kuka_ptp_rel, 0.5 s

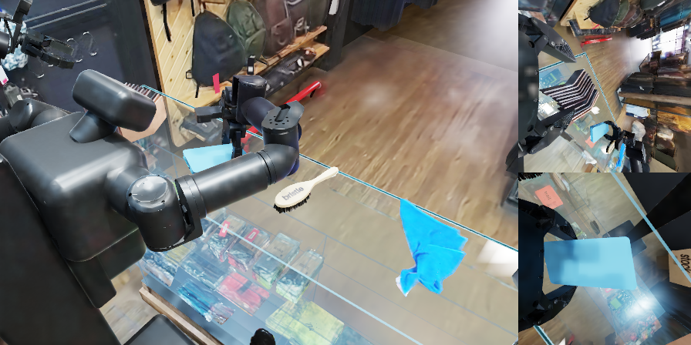R joints 82 -159 -80 -88 -14 6 79, 428 23 3, -14 9 -99, 52 86 0, 98. L joints 41 54 97 -117 24 65 -95, 261 550 250, 71 -41 -58, -48 -88 3, 103. Camera -227 -675 845, 55 47 -69, 66 -76 0

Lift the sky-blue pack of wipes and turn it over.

R: PTP_REL {A1 -2.39, A2 0.77, A3 -3.44, A4 -0.99, A5 -1.52, A6 1.00, A7 4.24}
R: GRIP(57.1)
